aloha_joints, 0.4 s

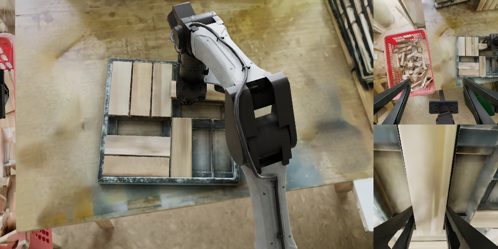R joints 18 138 113 -66 0 110, 435 -84 15, -2 0 -100, -100 3 2, 51. L joints 13 76 99 -85 5 12, 271 275 321, 47 1 -88, 0 -100 -1, 98. Camera -2 4 852, 38 -9 -92, -3 -100 8
[0.226, 1.331, 1.724, -1.476, 0.092, 0.202, 1.00, 0.320, 2.401, 1.965, -1.147, -0.004, 1.922, 0.52]

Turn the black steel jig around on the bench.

[0.226, 1.331, 1.724, -1.476, 0.092, 0.202, 1.00, 0.383, 2.516, 2.184, -1.252, 0.003, 1.408, 0.10]
